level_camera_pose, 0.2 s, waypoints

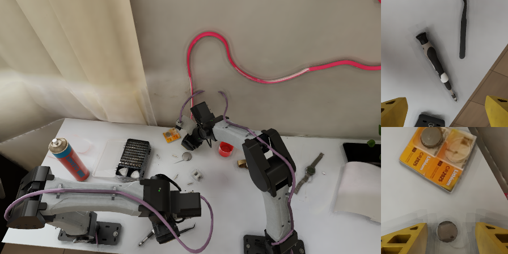R 11 858 479, -44 86 25, 51 1 86, 42. L -61 755 138, 0 100 -1, 35 -1 -94, 70. Camera 878, 2 85 53, 100 -2 0
R503715370456586525551501586042 L485689284500600499535499406070

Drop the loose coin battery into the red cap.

R503717369458587525552501585042 L485689284500600500536500407070
